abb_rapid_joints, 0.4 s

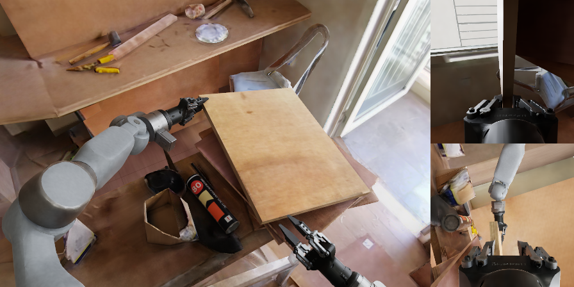R joints -108 60 32 125 -51 26 8, 372 -126 142, 80 59 12, 10 -33 94, 41. L joints 156 70 -68 -46 -14 -25 -25, 813 27 127, 62 -74 -28, -8 29 -95, 19. Camera 88 78 869, 60 -7 -80, -11 -99 0
T_ROB_R: MoveAbsJ [-108.1,60.0,31.8,125.3,-51.3,25.5,8.4], vmax, fine, tool0;
T_ROB_R: g_MoveTo 41.4;
T_ROB_L: MoveAbsJ [156.1,69.8,-67.8,-46.2,-14.0,-25.2,-24.8], vmax, fine, tool0;
T_ROB_L: g_MoveTo 18.8;

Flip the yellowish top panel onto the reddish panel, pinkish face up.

T_ROB_R: MoveAbsJ [-107.4,59.9,31.2,125.0,-54.2,25.8,9.3], vmax, fine, tool0;
T_ROB_R: g_MoveTo 40.6;
T_ROB_L: MoveAbsJ [154.7,69.9,-68.2,-46.3,-14.6,-26.3,-23.8], vmax, fine, tool0;
T_ROB_L: g_MoveTo 6.2;
